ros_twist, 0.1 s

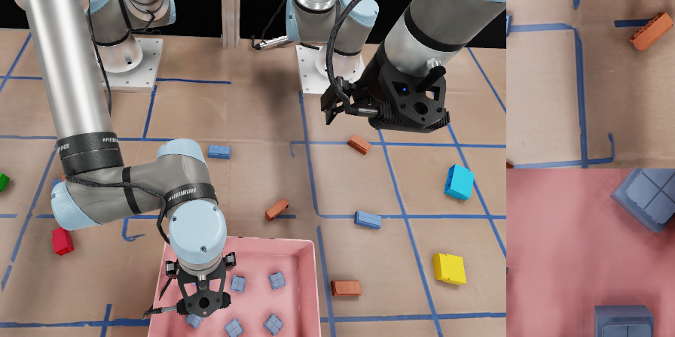R 695 -51 30, 1 -7 -100, 14 -99 7, 62. L 487 230 315, -15 -6 -99, -4 -100 6, 88. Camera 812 19 714, -49 6 -87, 2 100 6

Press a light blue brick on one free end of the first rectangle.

right_twist: {linear: {x: 0.000, y: 0.000, z: -0.010}, angular: {x: 0.00, y: 0.00, z: 0.00}}
right_gripper: {position: 0.062}
left_twist: {linear: {x: 0.000, y: 0.000, z: 0.000}, angular: {x: 0.00, y: 0.00, z: 0.00}}
left_gripper: {position: 0.088}
